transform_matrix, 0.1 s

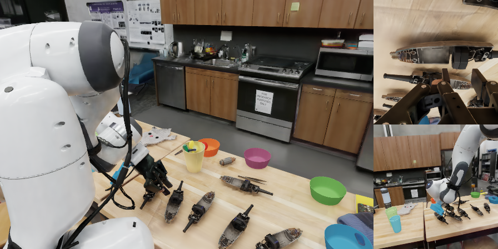R 436 148 79, 24 -52 -82, 93 35 5, 34. Camera -125 -305 676, 76 48 -43, 52 -85 -4
matrix: -0.263 0.934 0.242 0.436 0.779 0.353 -0.517 0.148 -0.569 0.053 -0.821 0.079; gripper: 0.034

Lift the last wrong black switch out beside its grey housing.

matrix: -0.220 0.937 0.269 0.445 0.766 0.337 -0.548 0.148 -0.604 0.086 -0.792 0.071
